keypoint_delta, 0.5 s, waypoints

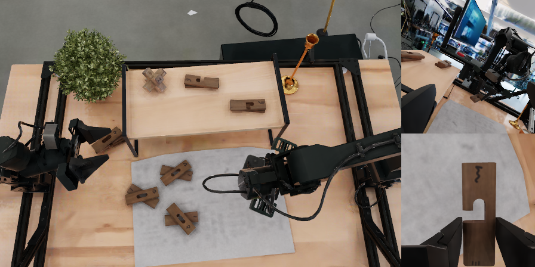R 169 822 186, -13 97 21, 37 -14 92, 28. L -204 700 232, 96 -16 22, 13 -46 -88, 80. Camera 926, 1 94 35, 100 -1 0

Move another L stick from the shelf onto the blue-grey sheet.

R513548468503494524494506466 L500500500
